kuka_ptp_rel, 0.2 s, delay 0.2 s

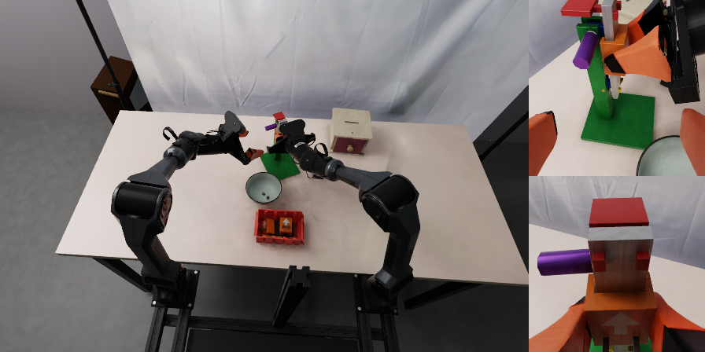R joints 36 112 -69 46 -15 -41, 467 -15 184, 83 34 -45, 39 -92 1, 39. L joints -10 98 -61 -78 43 104, 404 89 215, 47 -73 -50, -84 -54 1, 90. Camera -193 48 943, 54 0 -84, 2 -100 2

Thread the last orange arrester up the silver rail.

R: PTP_REL {A1 0.04, A2 0.12, A3 -0.15, A4 0.07, A5 -0.16, A6 -0.08}
R: GRIP(0.0)
L: GRIP(90.2)
